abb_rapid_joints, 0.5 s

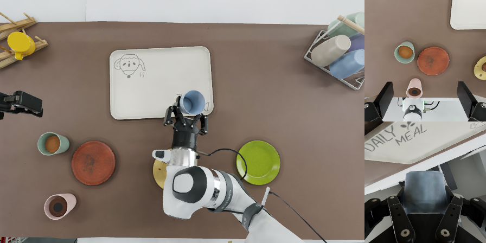R joints 37 22 8 -118 -114 123 -15, 601 -27 118, 96 -10 -26, 20 91 37, 68. L joints -6 0 -2 -94 -3 87 -7, 525 361 327, -12 -4 -99, 4 -100 3, 88. Camera 443 -1 862, 12 -1 -99, 0 -100 1
T_ROB_R: MoveAbsJ [36.5,22.2,8.0,-118.3,-113.7,123.5,-15.3], vmax, fine, tool0;
T_ROB_R: g_MoveTo 68.0;
T_ROB_L: MoveAbsJ [-6.2,-0.4,-2.4,-93.8,-2.5,87.4,-7.2], vmax, fine, tool0;
T_ROB_L: g_MoveTo 87.5;

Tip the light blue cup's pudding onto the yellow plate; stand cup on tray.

T_ROB_R: MoveAbsJ [31.6,32.8,3.2,-106.3,-129.6,136.1,-24.2], vmax, fine, tool0;
T_ROB_R: g_MoveTo 28.3;
T_ROB_L: g_MoveTo 87.6;
